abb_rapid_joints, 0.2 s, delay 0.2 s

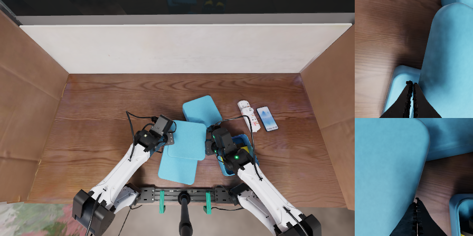R joints 27 64 40 -33 -4 17, 251 -116 126, 46 28 -84, 23 -95 -19, 0. L joints -33 79 62 -52 2 -39, 265 86 151, 30 -20 -93, 7 -97 23, 0. Camera 65 28 898, 38 1 -93, 0 -100 -1
T_ROB_R: MoveAbsJ [27.4,63.6,40.3,-33.4,-3.7,16.7], vmax, fine, tool0;
T_ROB_R: g_MoveTo 0.0;
T_ROB_L: MoveAbsJ [-32.9,79.1,62.1,-52.2,1.9,-38.5], vmax, fine, tool0;
T_ROB_L: g_MoveTo 0.0;

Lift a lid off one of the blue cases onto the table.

T_ROB_R: MoveAbsJ [41.2,73.7,51.3,-30.1,1.6,32.2], vmax, fine, tool0;
T_ROB_L: MoveAbsJ [-19.1,75.2,59.0,-53.0,14.5,-18.9], vmax, fine, tool0;
